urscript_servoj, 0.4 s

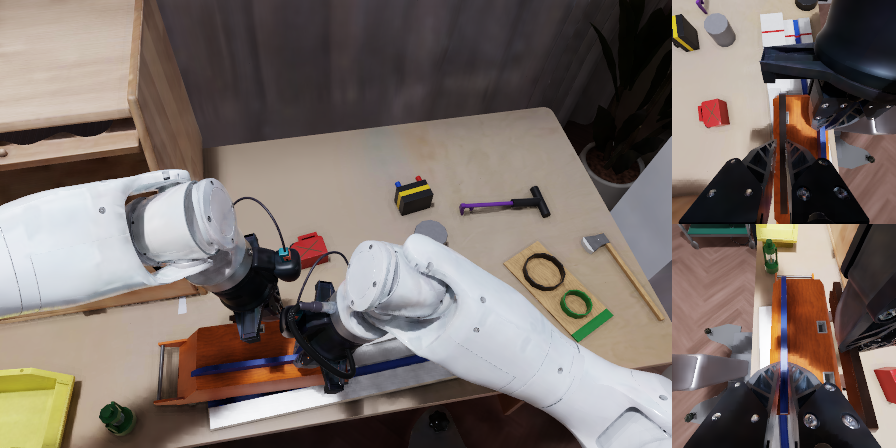R joints -58 -54 43 -116 -13 57 75, 325 3 114, 0 49 -87, 100 -2 -1, 8. L joints -17 -56 34 -102 -62 37 -36, 384 35 147, -2 -30 -95, -100 4 1, 8. Camera 88 -12 817, 54 -8 -84, -14 -99 0
servoj([-1.0178, -0.9406, 0.7466, -2.0203, -0.2199, 1.0010, 1.3104]) # right
rq_move(231) # right
servoj([-0.3000, -0.9727, 0.5866, -1.7879, -1.0789, 0.6439, -0.6356]) # left
rq_move(232) # left

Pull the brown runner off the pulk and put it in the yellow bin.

rq_move(171) # right
servoj([-0.3221, -0.9448, 0.6062, -1.7823, -1.0465, 0.6104, -0.6802]) # left
rq_move(255) # left
